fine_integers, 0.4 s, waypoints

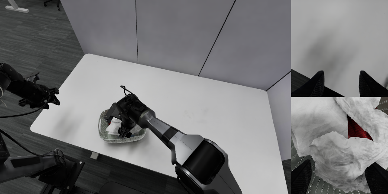R 229 98 89, 2 9 -100, 99 -10 1, 64. L 202 432 170, 15 -7 -99, 58 -80 14, 41. Camera 25 -39 703, 52 16 -84, 29 -96 0
22859,9823,8908,-22915,-20670,-1235,6410,20162,43210,16968,28761,9371,1910,4082

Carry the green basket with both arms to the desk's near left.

23558,8435,14087,-23759,-18666,-2711,6478,20050,38662,16529,28768,9231,1640,4002
